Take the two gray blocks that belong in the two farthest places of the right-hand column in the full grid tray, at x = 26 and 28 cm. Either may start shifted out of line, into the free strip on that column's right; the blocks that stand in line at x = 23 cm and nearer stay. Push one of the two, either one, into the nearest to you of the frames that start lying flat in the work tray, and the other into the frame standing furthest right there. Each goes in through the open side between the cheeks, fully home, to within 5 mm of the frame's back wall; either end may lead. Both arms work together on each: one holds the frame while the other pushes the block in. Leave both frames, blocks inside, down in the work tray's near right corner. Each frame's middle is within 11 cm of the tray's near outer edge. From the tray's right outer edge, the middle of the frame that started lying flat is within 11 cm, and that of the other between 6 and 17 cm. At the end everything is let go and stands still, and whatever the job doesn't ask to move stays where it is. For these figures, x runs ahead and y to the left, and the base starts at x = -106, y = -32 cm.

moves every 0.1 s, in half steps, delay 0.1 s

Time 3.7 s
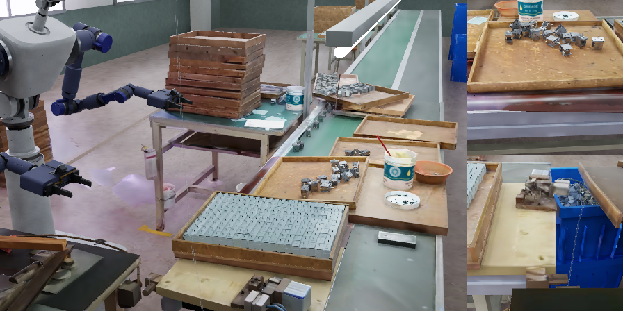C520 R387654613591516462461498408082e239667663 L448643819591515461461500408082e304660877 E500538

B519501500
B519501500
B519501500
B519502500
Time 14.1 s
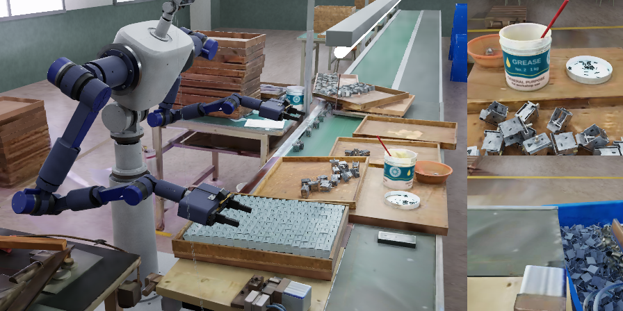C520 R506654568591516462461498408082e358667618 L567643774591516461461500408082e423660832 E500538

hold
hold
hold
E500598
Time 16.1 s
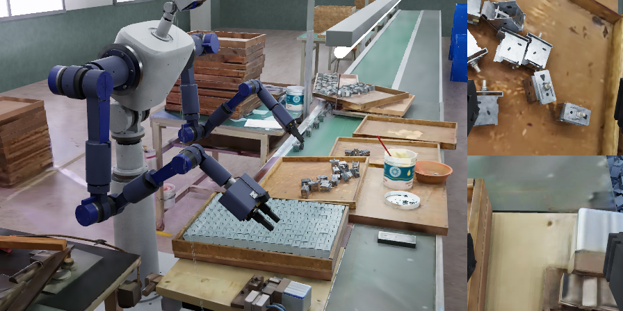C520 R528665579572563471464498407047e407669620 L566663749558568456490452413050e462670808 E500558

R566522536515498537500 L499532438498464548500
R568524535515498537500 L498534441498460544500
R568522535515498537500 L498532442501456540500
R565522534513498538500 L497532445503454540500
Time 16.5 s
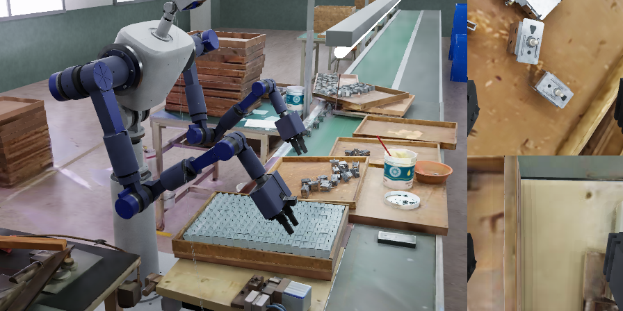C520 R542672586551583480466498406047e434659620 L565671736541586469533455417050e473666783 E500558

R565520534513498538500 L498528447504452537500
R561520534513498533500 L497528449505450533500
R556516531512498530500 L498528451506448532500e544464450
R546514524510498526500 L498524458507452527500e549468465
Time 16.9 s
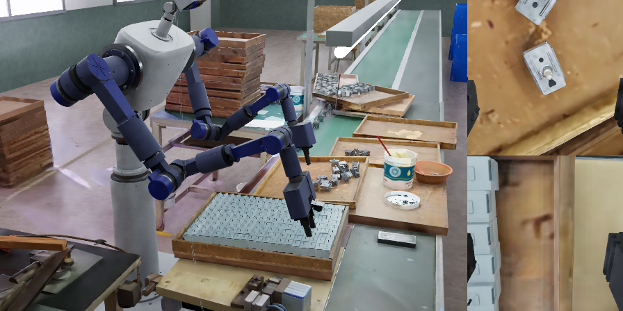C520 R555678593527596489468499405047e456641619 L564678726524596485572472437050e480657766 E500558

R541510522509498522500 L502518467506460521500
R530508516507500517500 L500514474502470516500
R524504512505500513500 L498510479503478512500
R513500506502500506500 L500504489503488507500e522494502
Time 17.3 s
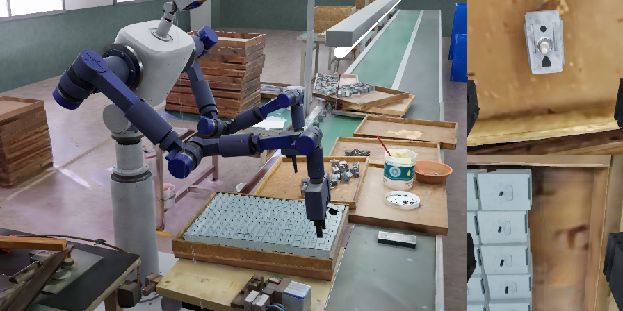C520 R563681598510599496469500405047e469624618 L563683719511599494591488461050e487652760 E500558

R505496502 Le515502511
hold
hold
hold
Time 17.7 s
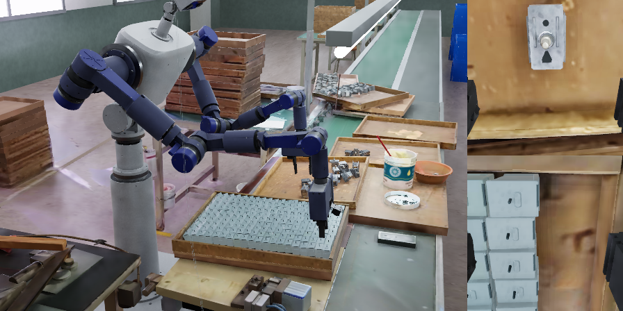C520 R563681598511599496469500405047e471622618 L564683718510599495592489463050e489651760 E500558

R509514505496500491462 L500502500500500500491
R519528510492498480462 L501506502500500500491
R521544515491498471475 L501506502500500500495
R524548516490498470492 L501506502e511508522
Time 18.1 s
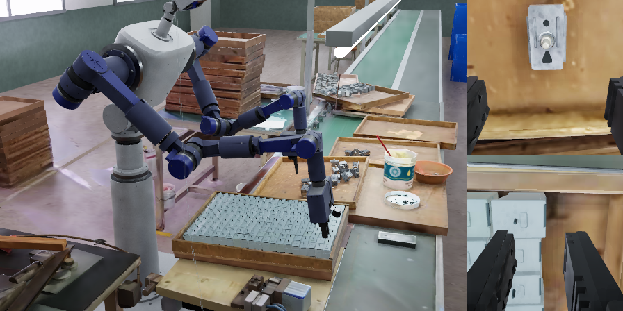C520 R566684599521598492469499405015e467628620 L564683718510599495592489463042e490651760 E500558

R513544512495500483500 L501508502e514510524
R505536507498500494500 L502510506
R503526501 L503510503497498499500
R500518500 L503510501
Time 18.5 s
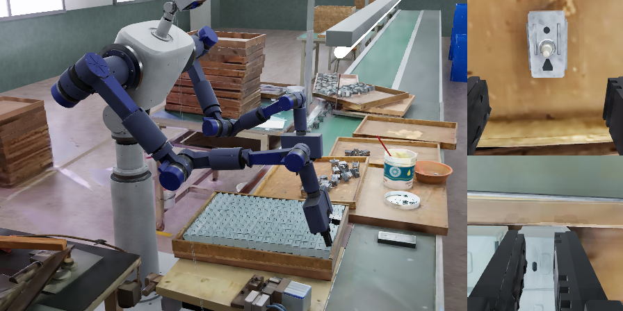C520 R569692601532594489469499405010e461637623 L564685719510599495592489463041e491652763 E500558

R498514501 L501510502
R498512501 L501512504e512506519
R498506494 L501512504e515508522
R496502489 L504512505500498500500
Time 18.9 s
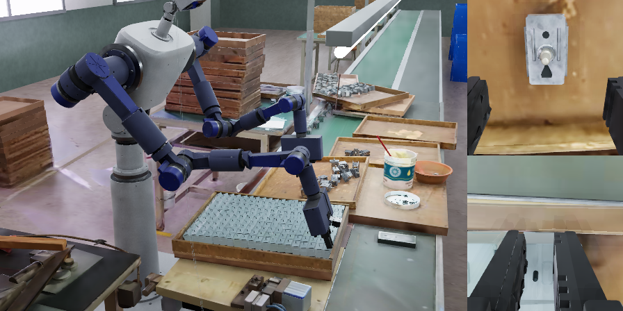C520 R570694601533594489469499405010e461637623 L564687719510599494592488463041e491654765 E500558

R494502485 L503510501
R491502484 L501508502
R490502480 L501508502
R492502480 L503508501e510504513
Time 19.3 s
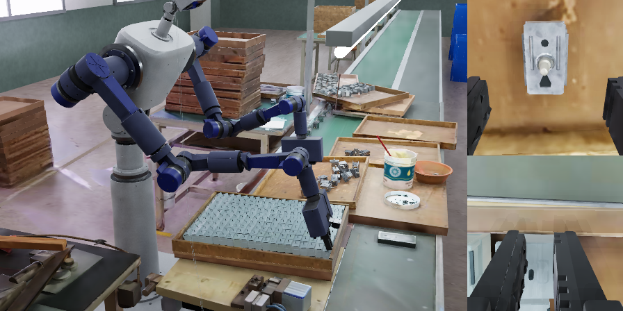C520 R568694598533594489469500405010e460638622 L565689720511599494593488464041e492654767 E500558

R493504483 L501506502e510504515
R494502485 L501506504
R494490491
R495480498
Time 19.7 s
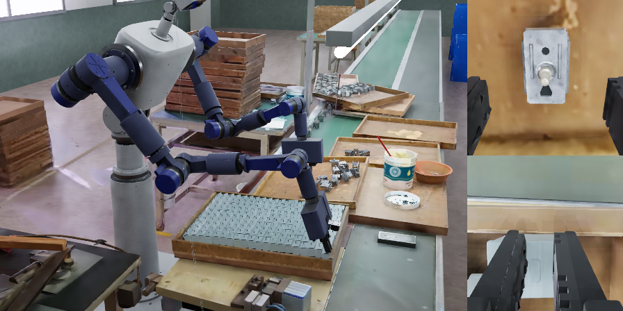C520 R567694595533594489469499405010e459639620 L565690720510599494593488464041e493655769 E500558

R497478503500502500527
R499480507499504498527
R499492509499502498516
R499504509500502500500 Le511500511
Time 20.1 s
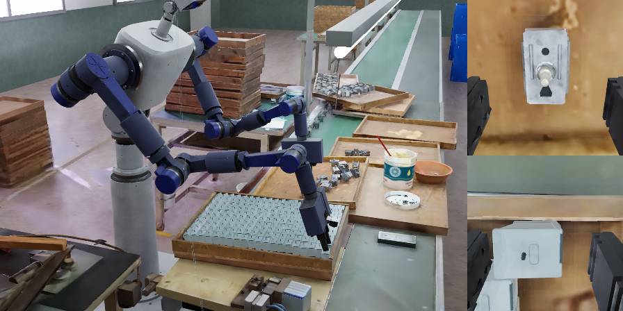C520 R566690595533594488468499405036e459639621 L565690720510599494593488464041e493655769 E500558

R500510504 Le511500511
R500510500
R500506500
hold
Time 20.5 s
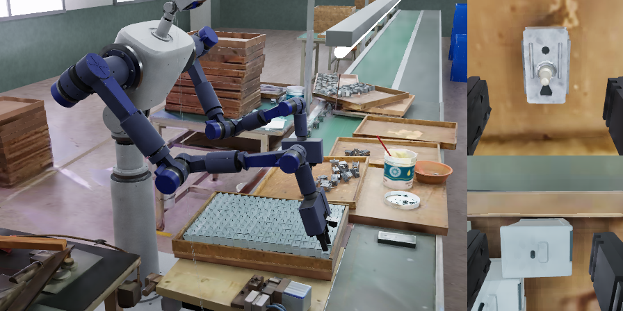C520 R566691596533594488467499406036e459640622 L565690720510599494593488464041e494655770 E500558

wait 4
R498510501 L502514499500498500500
R497518503502500499500 L503530497
R499518503 L502540499503498501500
R501512502 L502542499
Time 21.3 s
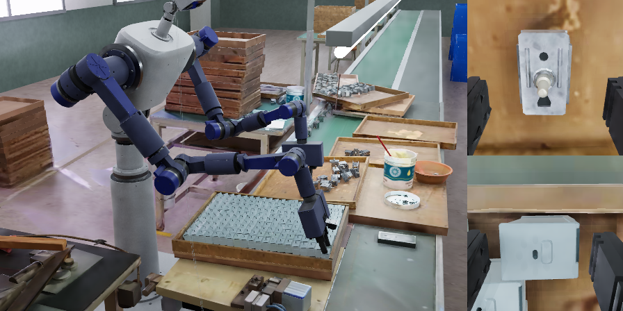C520 R566694596533594488467500406036e458640622 L565694719510599494593488465041e494656771 E500558

R500508500504500509500 L502530499
R498504501507500517500 L502520499
R500496500506500521500 L502514499
R500496500507500523500 L500512500
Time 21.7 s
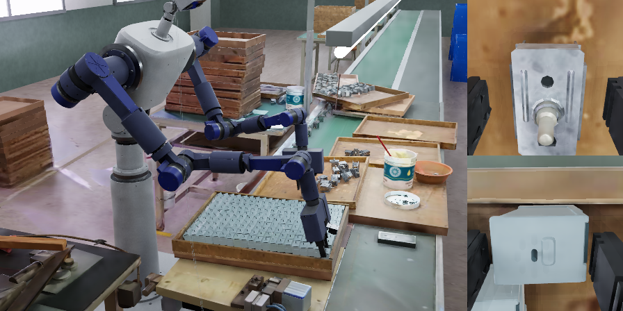C520 R565697597524597491467500406036e463634620 L566700719510599495593489465041e493656772 E500558

R504492499508500520500 L500506500
R504490499507500519500
R503496501504500509500
R500504500
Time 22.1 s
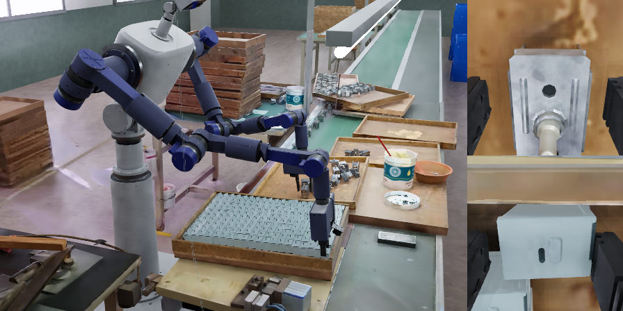C520 R566695597510599497467500406036e472619616 L566701719510599495593489465041e493657772 E500558

R498508501
hold
hold
hold
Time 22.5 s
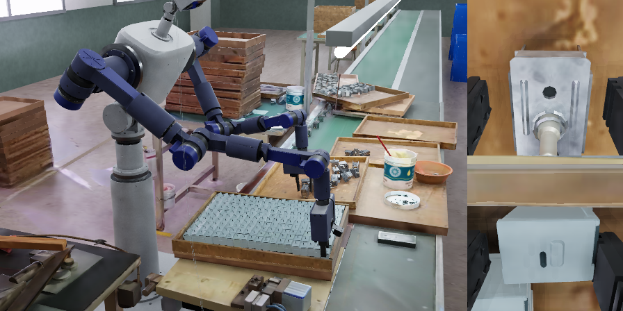C520 R565697597510599497467500406036e473618616 L566701719510599495593489465041e493657772 E500558

R499498498500500500463 L500500500500498500460
R500498500500500500463 L500500500500498500460
R500500500500500500474 L500500500500500500473
R500500500500500500475 L500502500500500500475
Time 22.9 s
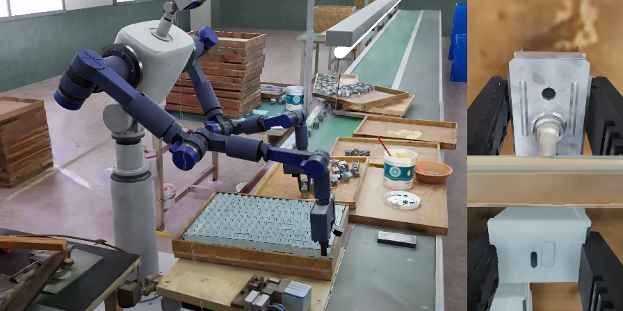C520 R565697597510599497467500406026e473618616 L566701719510599495593489466026e493657772 E500558

R500500500500500500475 L500500500500500500475
L500500500500500500475
R498486501 L498484501
R496470501 L496468501
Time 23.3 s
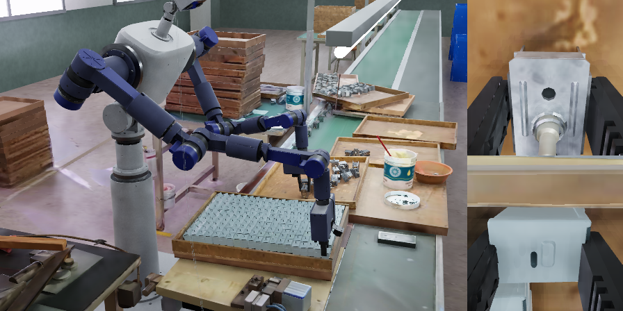C520 R565696597510599497467500406026e473618616 L566700720510599495594489466026e493656772 E500558

R494450502 L494446502500502500490
R493434503 L493428503499504498490
R491440525504496494490 L491444504498536490490
R487456548509492490490 L490468506500564483490
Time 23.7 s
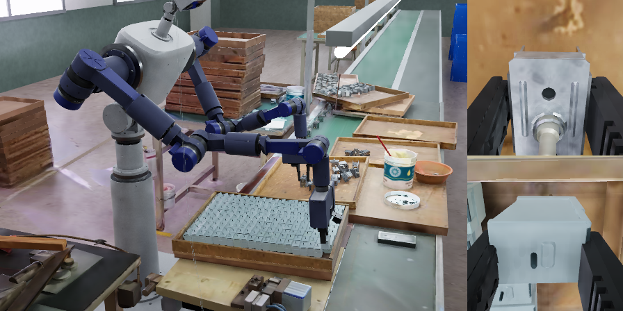C520 R564684598511599497467501406026e471621617 L565689720512599494591487460026e494656772 E500558

R480478584516486487490 L488486513502574478490
R476488607522480480490 L488490513501578476490
R472494617523478478490 L486492514505578474490
R472494617523480478490 L488490513508578471490
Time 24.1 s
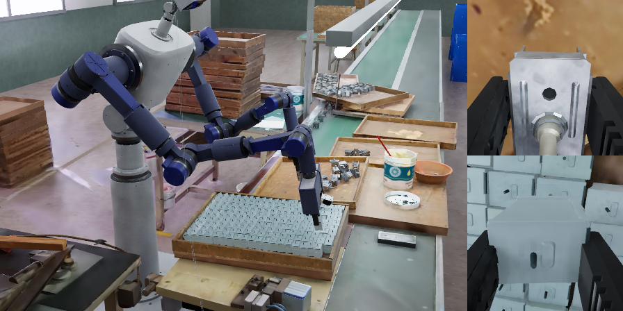C520 R560679616523597512479517404026e463634626 L562685722523596485551475418026e493661784 E500558

R474494618524480479490 L488490513511576468490
R474492616524480479490 L488492513513576467490
R474490616523480478490 L488492513514574466490
R472492617523478478490 L489490515515572464490e502504585
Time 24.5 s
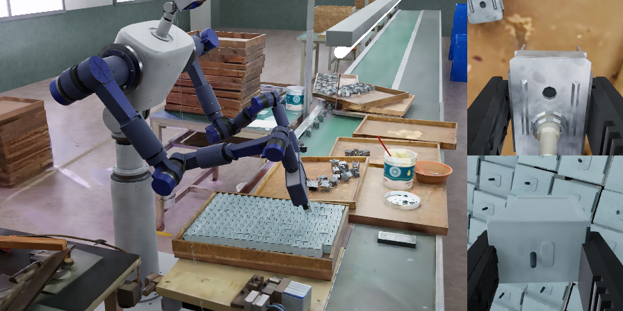C520 R555677640535588532498535406026e452646637 L560682724535590475489478403026e494664801 E500558

R472492617524478479490 L489490515519572462490e504500585
R474490616524480479490 L488492513523570461490
R474490616523480478490 L488490513524568458490
R474490616523480478490 L489490515523566456490
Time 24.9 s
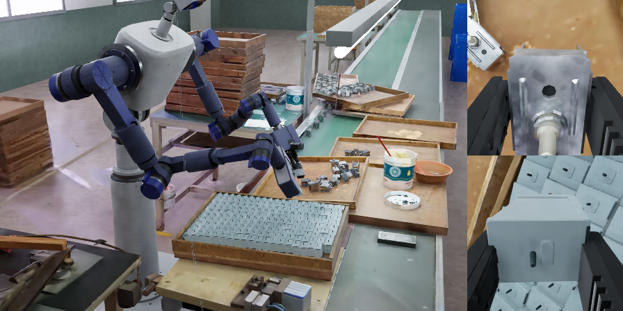C520 R549675665541574553520549415026e441652648 L558679726545583467437503423026e496663820 E500558

R474490616522480480490 L489490515526564453490
R474488616522480480490 L489490515530562451490
R474488616524480479490 L491490515532560450490
R473488614524480479490 L491490515534558450490
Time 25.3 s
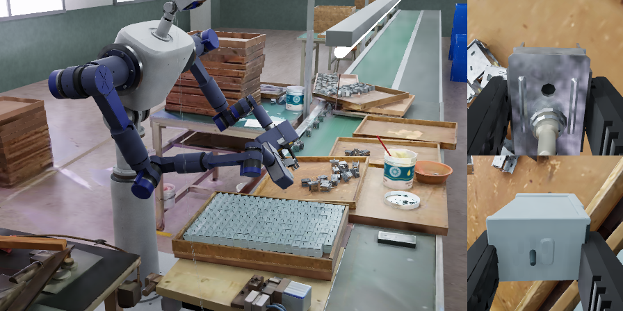C520 R543671692543554572544558431026e432655657 L555677729556571457417548471026e502656840 E500558

R491502605524480479490e482506509 L493490514533550452490e514466557
R510516595522480480490e505500496 L494490511528544456490e509470548
R518520572514486488490 L492492507521532468490
R523514556510492492490 L495494509516522476490
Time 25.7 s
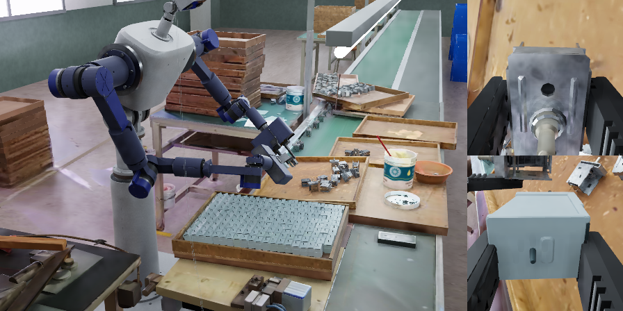C520 R543673711538539584559560446026e429655659 L553675730562563452431572507026e505650850 E500558

R522510543505496496490 L499496503508512488490
R518508534
R511502517e506500489
R503500503e500506485
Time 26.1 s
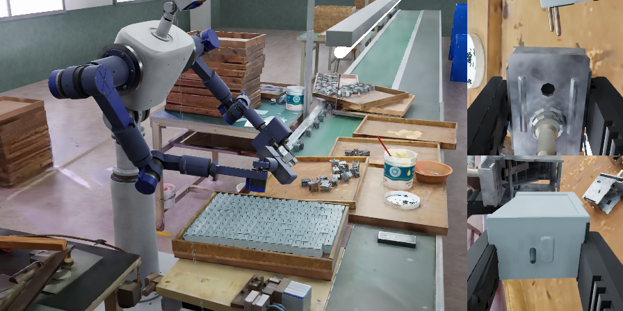C520 R547675719537535586562560449026e433652661 L553674731563560451438577516026e506648853 E500558

hold
hold
hold
R502496506500498504490
R504492511498496512490
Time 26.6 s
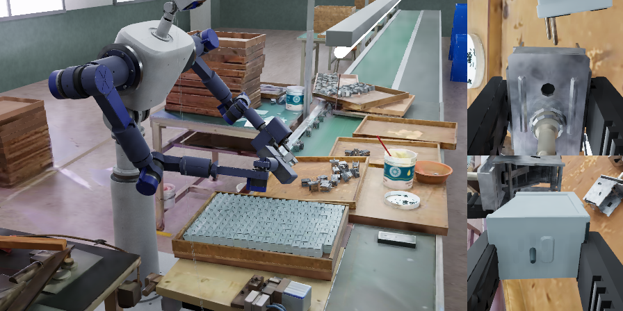C520 R547675719537535586562560449026e434652659 L553674731563560451438577516026e506648853 E500558

R506496510497498508490
R506500510
R504498509e505502485
R504494509e505504481
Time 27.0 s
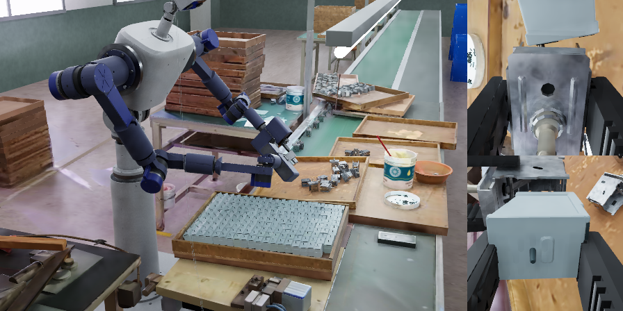C520 R548674722534538586560562449026e437651659 L553674731563560451438577516026e506648853 E500558

R502492506501500497490
R502488506503502497490
R501494508510510492490
R500504511518518486490
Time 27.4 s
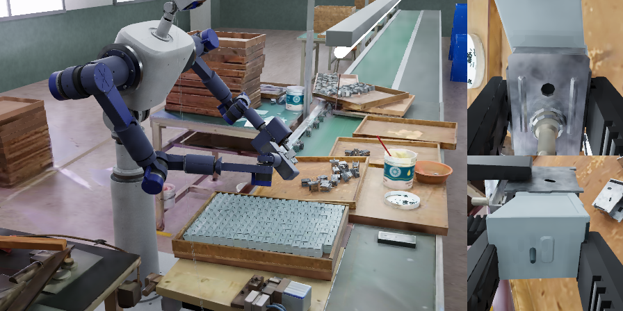C520 R549673723538534586560561449026e434652658 L553674731563560451438577516026e506648853 E500558

R499510513518518486490
R501512513515516490490e461516509
R504512509509508494490e484512492
R506512504
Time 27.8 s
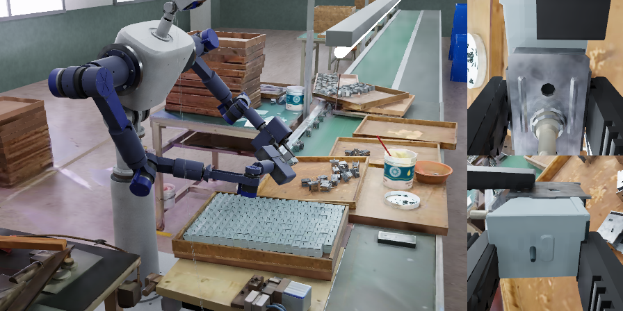C520 R550674726549521584560562449026e427655662 L553674731563560451438577516026e506648853 E500558

R504504500
hold
hold
hold
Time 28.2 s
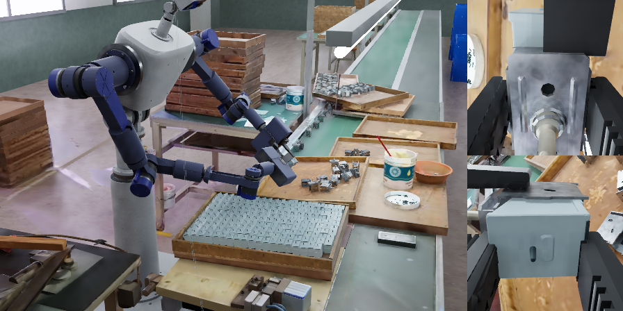C520 R550675726549521584560562449026e427655661 L553674731563561451438577516026e506648853 E500558

R500500500500500500514
R500500500500500500509
R500500500500500500505
hold
hold
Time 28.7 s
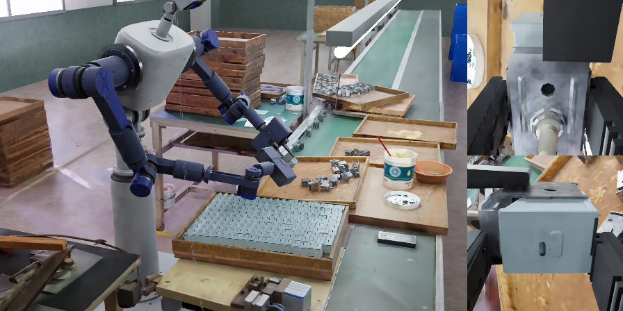C520 R550675726549521584560562449035e427655661 L553674731563561451438577516026e506648853 E500558

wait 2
R499496492
R498492484
R497492482
R496494484
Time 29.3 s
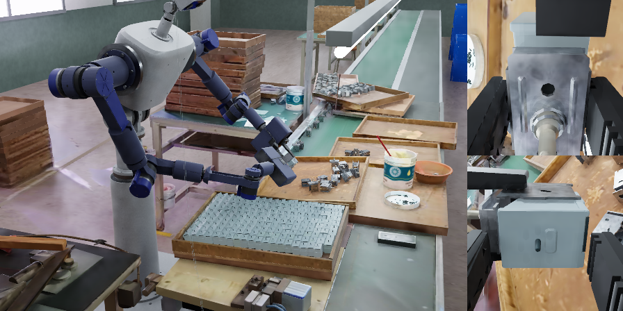C520 R550674724549521584561561449035e427656660 L553674731563561451438577516026e506648853 E500558

R499496492500500500474
R499500498500500500474e499504487
R500500500500500500486e500504489
hold
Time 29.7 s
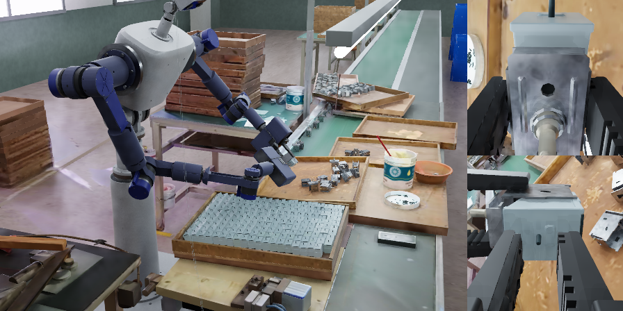C520 R549674723549521584561562450012e426656659 L553674731563561451438577516026e506648853 E500558

hold
hold
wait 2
R501502504
R506504509
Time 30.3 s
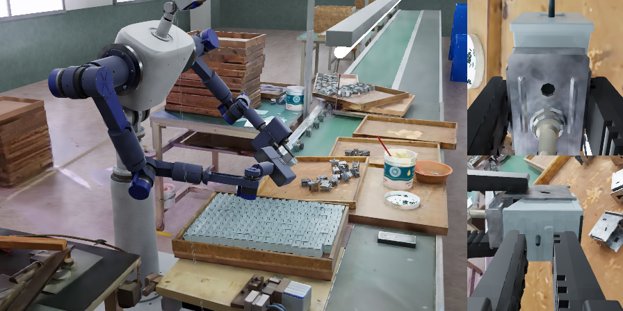C520 R550674723550521584561561449009e427656659 L553674731563561451438577516026e506648853 E500558

R507504512
R505502513
R505502513
R507504512
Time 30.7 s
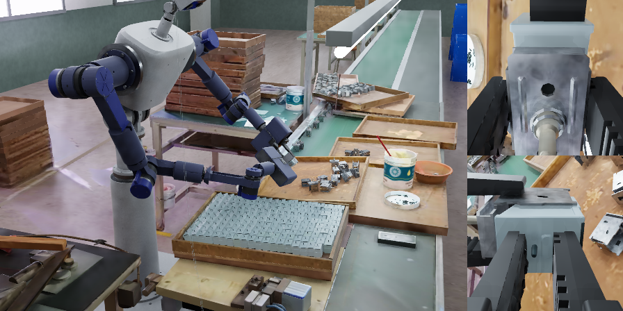C520 R551675725550521584560562449009e428656659 L553674731563561451438577516026e506648853 E500558

R507504512e509500490
R507502512e508500488
R503502507
hold
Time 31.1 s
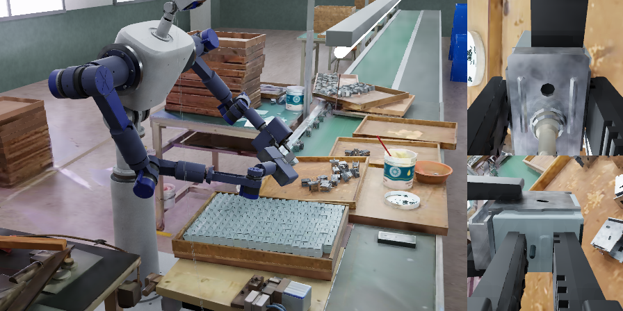C520 R552675727550521584560561449009e429655658 L554674732563561452438577516026e506648853 E500558

hold
hold
R490496485
R480492467
R468490442
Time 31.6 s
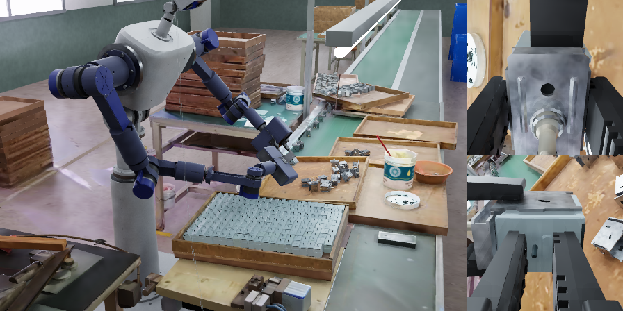C520 R551674725550521584560561449009e428656657 L553674731563560451438577516026e506648853 E500558

R459486424498500501500
R476494402489508511533 L493510505506500509490
R496502387480516521533 L486518508513500516490
R510506380474518526521 L479528513521500526490
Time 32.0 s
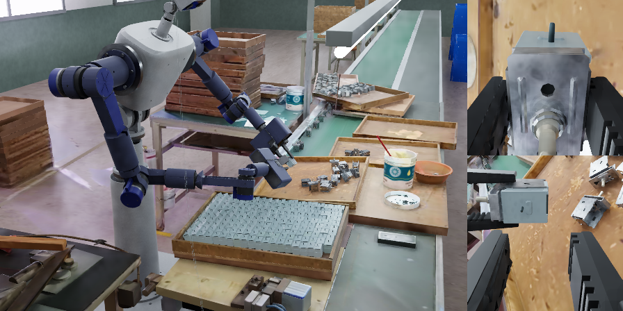C520 R545672705552531580552563442038e423661648 L551676732559567454434572520026e508648850 E500558

R519508376471518529500 L471536514529500534490
R523508374471520529500 L465544516536500542490
R524508376471520529500 L463548519538500547490
R524506376469520530500 L464544517538498545490
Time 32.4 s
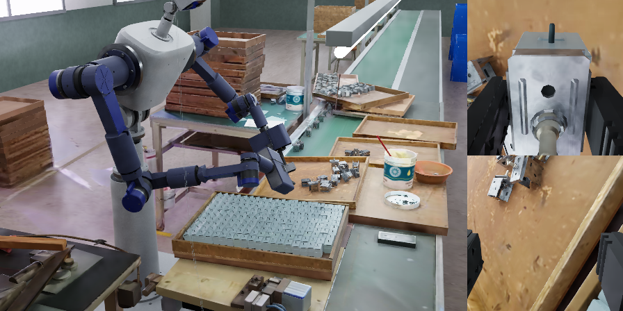C520 R548674682552555565530560426042e428661638 L544685736538588471418546534026e515647840 E500558

R523506374469520530500 L465542516536498542490
R521506375471520529500 L476540510525500531490
R523504374471520529500 L486540503515500520490
R521504375471520529500 L496546500506500510490e487514488
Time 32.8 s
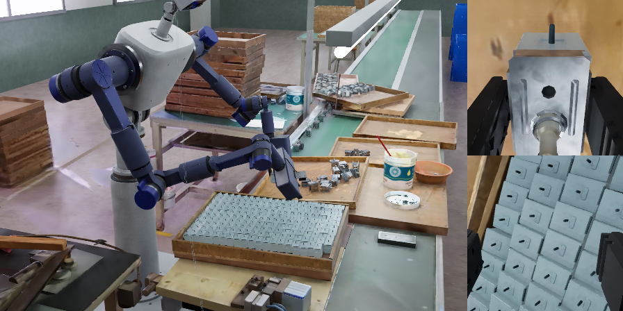C520 R553676656545578543506545411042e441655628 L538695739513599493410515540026e521647828 E500558

R521504375471522529500 L502550499e480516499
R521504375472522531500 L500538500
R521502377472520531500 L502524499
R521500377471520529500 L502516499
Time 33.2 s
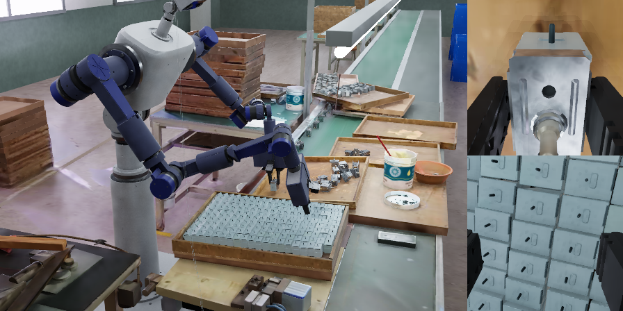C520 R557678629530594518483524405042e455643619 L539703738510599494409512540026e519649827 E500558

R521500377471520529500 L501512502
R517514404479516523500 L500506500
R513528432485510517500
R510538466492504507500
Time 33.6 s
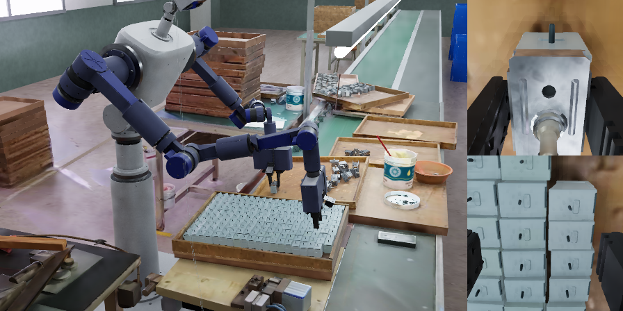C520 R561681607512599498468503405042e466627612 L539705738510599494409511540026e519649827 E500558

R507536491
R502524499
R500508500
hold
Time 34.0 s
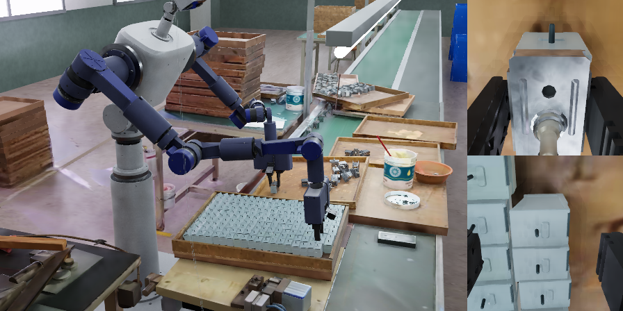C520 R561687604510599496466500406042e468625612 L539705738510599494409511540026e519649827 E500558

hold
R503506501495500489467 L500500500502500499514
R504510500492498480467 L501500502502500499513
R501520502491496473479 L500500500500500500509
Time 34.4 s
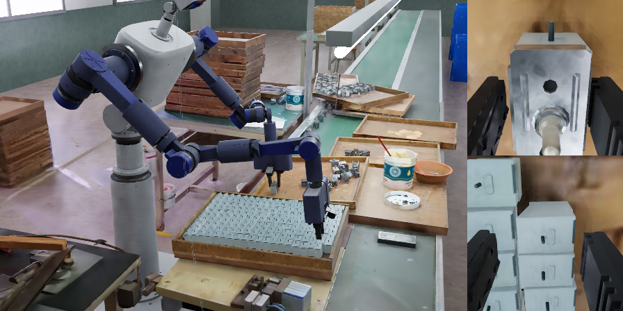C520 R562687604518598493467499406014e464631612 L539705738510599495409511540038e519649827 E500558

R503522501490496470494
R500530500493498481500 L498480501
R499532498497498493500 L497462503
R499524498 L494442502
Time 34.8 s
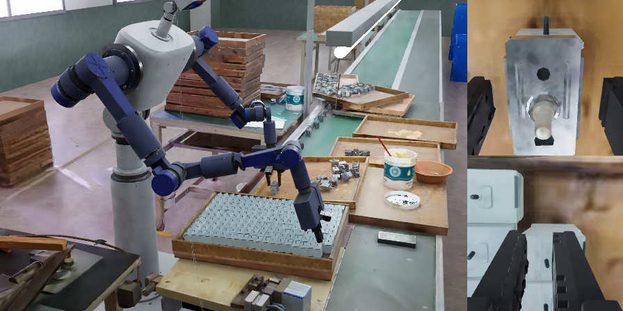C520 R563691604532594489469500405009e455642612 L538703739510599495409511541038e519649826 E500558

R498520501 L493428503
R500514500 L528442510498492501500
R498510501 L561462516498484501500
R495506493 L592472525500476500513
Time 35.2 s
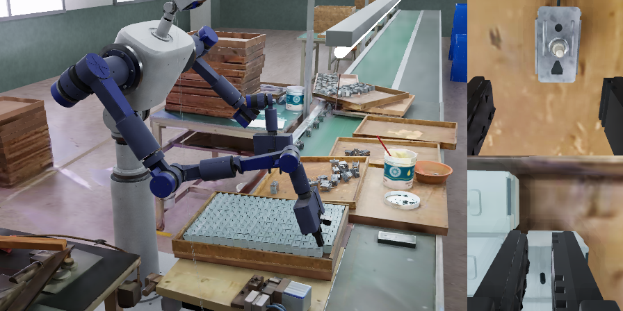C520 R564694604534593489469500405008e453643612 L543690741510599495407511535038e524645826 E500558

R495504487 L613476528498472501513
R493504483 L608480527498474501506
R492504480 L594482525498476501500
R490504476 L560500515497486499500e505496496
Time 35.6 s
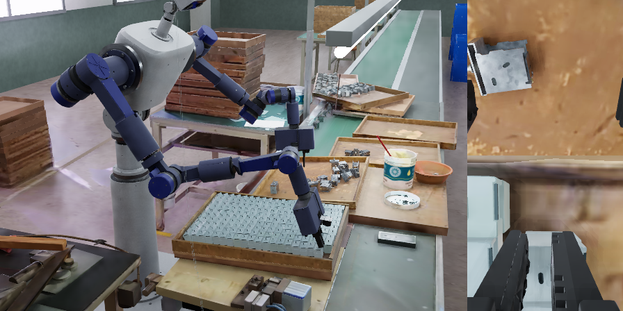C520 R563694602535593489469501405008e453643611 L563686746510599496402511519051e528641827 E500558

R490502476 L533518506499494498500e494506496
R491504478 L513534501
R490504480 L506538498
R492492490 L500524500
